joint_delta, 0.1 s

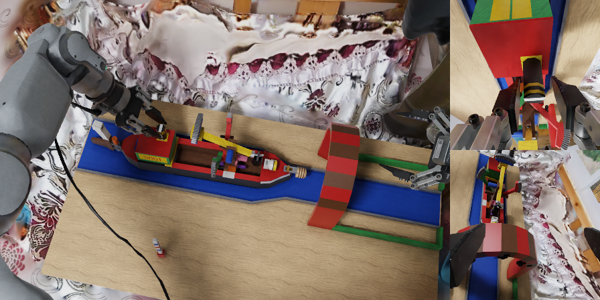R joints 70 4 -97 106 54 -3 -49, 492 -212 470, 47 73 -50, 86 -26 43, 91. L joints -38 -60 108 -44 112 17 -75, 607 211 253, -10 -56 -82, 99 -16 -1, 31. Camera 106 59 1290, 40 1 -92, 3 -100 0

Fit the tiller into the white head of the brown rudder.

R500500500500500500500501 L494505499503500501490501
